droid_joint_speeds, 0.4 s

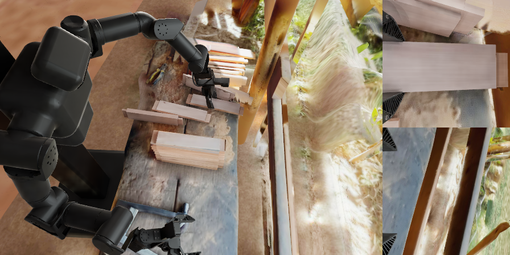R joints 11 -9 -17 -118 7 45 36, 485 -332 159, 80 20 -57, 27 -96 3, 108. L joints 96 142 37 -54 118 23 -6, 520 413 16, 29 -6 -95, -17 -98 0, 70. Camera 461 -466 1156, -4 53 -85, 100 8 0

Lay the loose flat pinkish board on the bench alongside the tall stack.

[0.00, 0.00, 0.00, 0.00, 0.00, 0.00, 0.00, 0.00, -0.35, -0.22, -0.01, -0.47, -0.03, 0.10, 0.22, 0.73]
